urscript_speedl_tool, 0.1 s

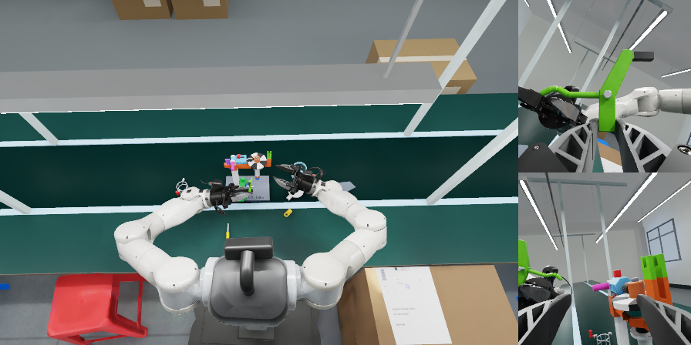R 62 1103 636, -92 -28 26, 23 14 96, 63. L -51 1081 534, 96 -29 0, -13 -44 -89, 13. Camera 1395, -1 86 50, 100 1 0

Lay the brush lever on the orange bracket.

speedl(in_tool([0.024, 0.134, -0.068, -0.08, -0.42, -0.39]), a=5) # right
rq_move(44) # right
speedl(in_tool([0.097, 0.095, 0.010, -0.27, -0.72, 0.74]), a=5) # left
rq_move(255) # left
